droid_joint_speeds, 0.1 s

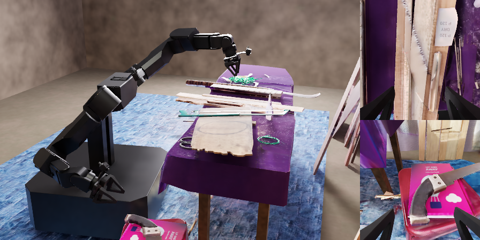R joints -137 165 114 -111 -53 43 33, 260 -502 -143, 93 -7 -37, -8 -100 1, 74. L joints 129 -39 -115 79 115 29 -79, 655 268 176, 31 -3 -95, -10 -100 0, 64. Torso joints 340. Base. Camera 740 -1790 661, -17 92 -34, 98 18 0

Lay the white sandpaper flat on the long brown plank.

[0.00, 0.00, 0.00, 0.00, 0.00, 0.00, 0.00, 0.25, 0.00, 0.00, 0.00, 0.02, 0.00, 0.00, 0.00, 0.35, 0.000, 0.000, 0.000, 0.00]
